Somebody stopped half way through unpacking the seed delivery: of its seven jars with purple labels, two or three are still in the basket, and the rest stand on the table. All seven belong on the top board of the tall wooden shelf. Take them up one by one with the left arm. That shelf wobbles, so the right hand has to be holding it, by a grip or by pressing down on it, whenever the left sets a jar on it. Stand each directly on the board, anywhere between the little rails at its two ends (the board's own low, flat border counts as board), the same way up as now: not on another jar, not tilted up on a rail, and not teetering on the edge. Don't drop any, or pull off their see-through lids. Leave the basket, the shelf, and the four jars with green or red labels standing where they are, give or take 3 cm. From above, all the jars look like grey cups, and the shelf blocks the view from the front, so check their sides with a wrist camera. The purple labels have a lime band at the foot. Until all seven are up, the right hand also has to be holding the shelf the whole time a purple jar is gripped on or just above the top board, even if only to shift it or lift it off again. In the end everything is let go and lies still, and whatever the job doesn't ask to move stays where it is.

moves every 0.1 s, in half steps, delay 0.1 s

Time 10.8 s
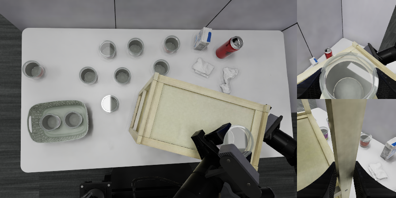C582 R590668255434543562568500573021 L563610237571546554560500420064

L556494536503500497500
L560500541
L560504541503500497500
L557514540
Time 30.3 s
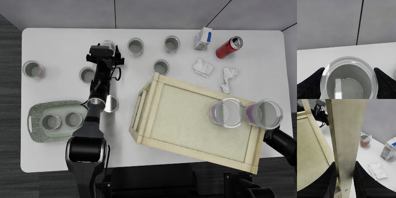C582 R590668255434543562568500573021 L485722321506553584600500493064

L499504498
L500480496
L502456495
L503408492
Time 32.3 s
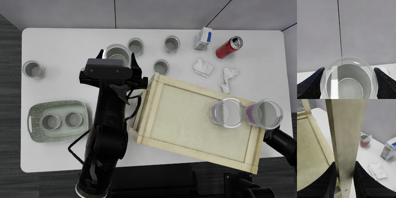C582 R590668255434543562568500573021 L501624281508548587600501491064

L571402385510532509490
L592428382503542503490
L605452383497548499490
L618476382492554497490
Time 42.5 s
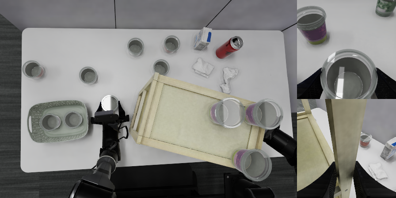C582 R590668255434543562568500573021 L488724262494557582600500507064

L499494507503500501491
L501496506503500501491
L501494506
L499494507
L497472508504502498490
L497450508
L500404509505510496490
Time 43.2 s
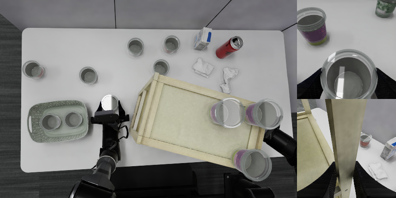C582 R590668255434543562568500573021 L488722263495556582600499507063

L501370508502518495490
L501346508501526497490
L504336505499530503490
L504334498500530509490
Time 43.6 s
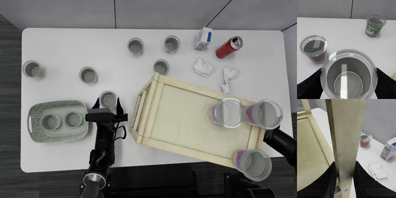C582 R590668255434543562568500573021 L488701265504554584600494499063

L501332493500526511490
L499332487500518511490
L494334483501512508490
L492334477502504505490
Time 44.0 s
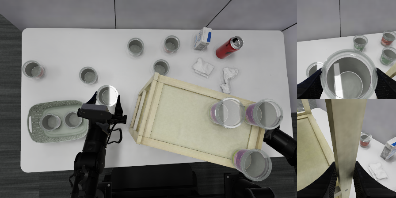C582 R590668255434543562568500573021 L489670265514553583599498484063

L494334472
L502334466506498499490
L507334462507498497490
L525338454511504495490
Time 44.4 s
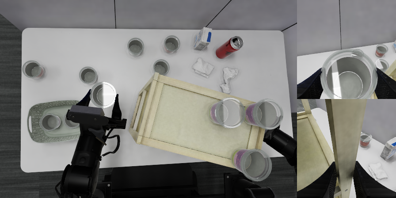C582 R590668255434543562568500573021 L490642262515550585599498484063

L541342449512510492490
L563356439510520493490
L577368433508526492490
L592414431498536501490
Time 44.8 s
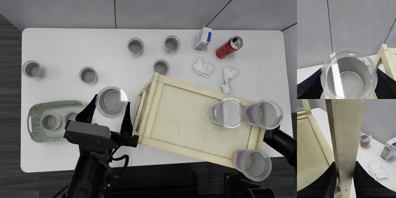C582 R590668255434543562568500573021 L498619256524543587597495476063

L599454432491542509490
L578492445487538515490
L556510459488530518490
L529510476493518514490
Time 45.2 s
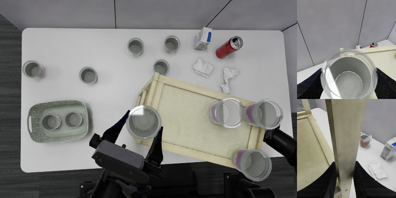C582 R590668255434543562568500573021 L515611245542548577589496454063

L512504488498508510490
L501498493
L498496496
L495496498
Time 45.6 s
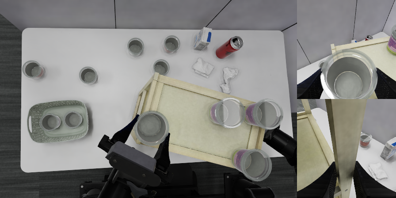C582 R590668255434543562568500573021 L517612243544551574587498450063

L495496498
L495496498
L495496498
L495496498
L495496498
L496496500
L497498499
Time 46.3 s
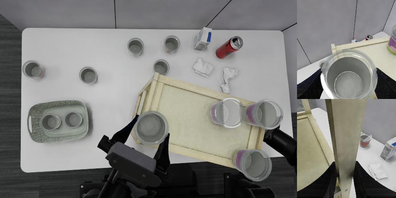C582 R590668255434543562568500573021 L517612243543551574587498450063

L497498499
L507494516
L518492536
L529494555
L536498565
L537502569499500503490
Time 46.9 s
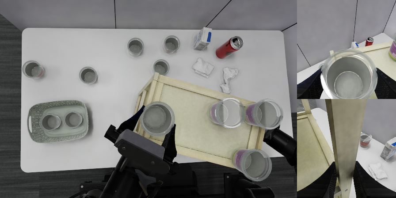C582 R590668255434543562568500573021 L521611249543551574587499450063

L536506571
L530512563497498503490
L527518556
L520522539496500502490
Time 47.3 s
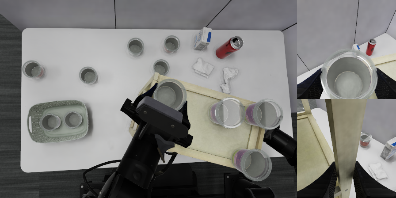C582 R590668255434543562568500573021 L527614261542554573587500451063

L510524528495500504490
L504516518
L502510510498500501490
L500502504500500500517
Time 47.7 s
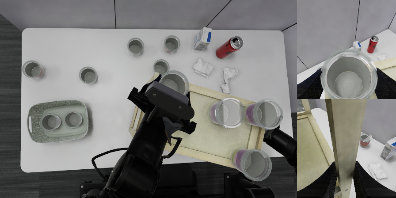C582 R590668255434543562568500573021 L530619266540557572587500451063

L499500503500500500517
L499500503500500500510
hold
hold
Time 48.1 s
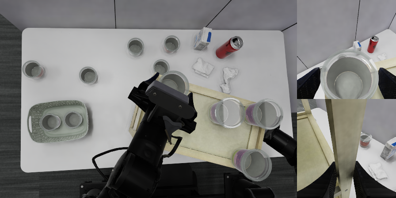C582 R590668255434543562568500573021 L530619266540557571587500451079

hold
L488482483504500498500
L478466466506500495500
L468464453496496471500
L460466445485492447500
L445492450471480434500
L434512455463472431500
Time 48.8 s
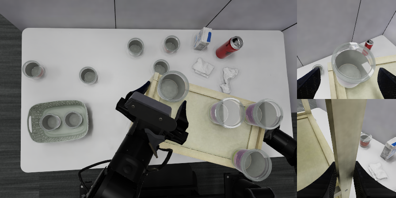C582 R590668255434543562568500573021 L524615260546553571588484455079

L413544467457458438500
L401568474454450446500
L392590483455446459500
L388602489458444469500
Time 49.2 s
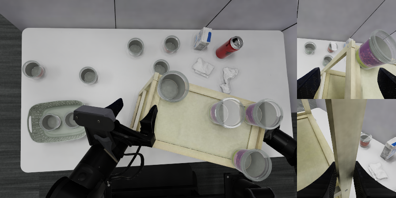C582 R590668255434543562568500573021 L506625254544557570583445492079

L388610489463448481500
L390614490465452491500
L392616489470458500500
L392618489470462507500
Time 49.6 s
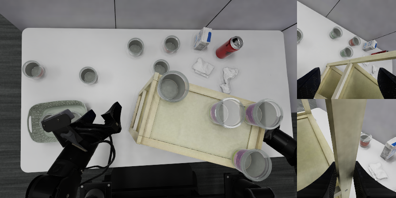C582 R590668255434543562568500573021 L489643253530568567577441524079

L389620486469464514500
L387622487468468517500
L387626487467470519500
L384630486465472520500
